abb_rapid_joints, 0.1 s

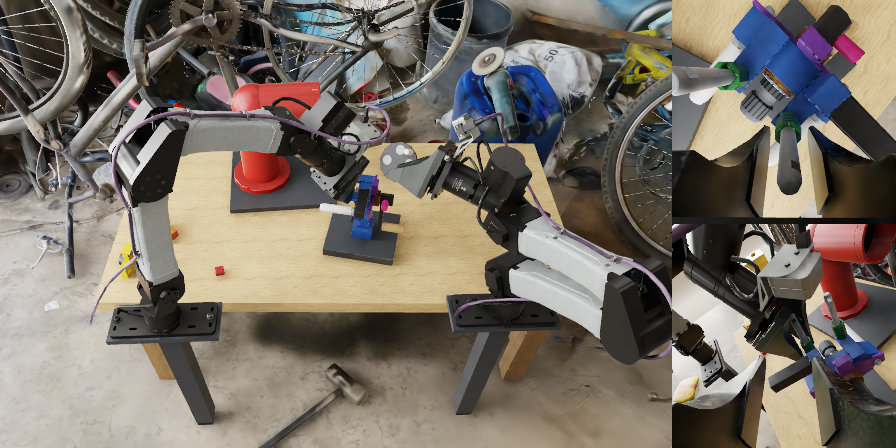R joints 27 29 9 27 -28 29, 185 -128 679, 56 82 12, 77 -47 -43, 41. L joints -57 98 73 -28 1 2, 229 -25 580, 31 -52 -79, -86 -51 0, 33. Camera -578 26 1402, 66 -3 -75, -4 -100 0
T_ROB_R: MoveAbsJ [27.1,28.5,8.9,27.1,-28.2,29.0], vmax, fine, tool0;
T_ROB_R: g_MoveTo 40.7;
T_ROB_L: MoveAbsJ [-57.0,97.5,72.6,-27.6,1.4,1.9], vmax, fine, tool0;
T_ROB_L: g_MoveTo 32.6;

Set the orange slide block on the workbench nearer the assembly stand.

T_ROB_R: g_MoveTo 40.6;
T_ROB_L: MoveAbsJ [-56.9,97.1,72.9,-27.1,1.7,1.8], vmax, fine, tool0;
T_ROB_L: g_MoveTo 33.5;
